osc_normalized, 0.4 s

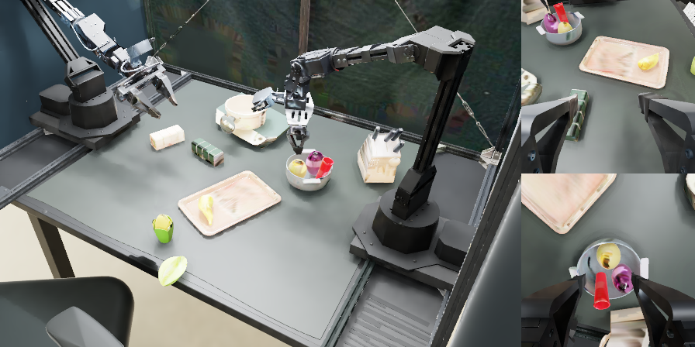R 85 -158 119, 2 2 -100, 92 39 2, 54. L -15 169 174, -5 -85 -53, -100 8 -3, 55. Camera -810 -574 803, 68 40 -62, 51 -86 0

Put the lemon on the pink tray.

[0.004, -0.002, -0.073, 0.006, 0.003, 0.010, -1.00, 0.000, 0.000, 0.000, 0.000, 0.000, 0.000, -1.00]
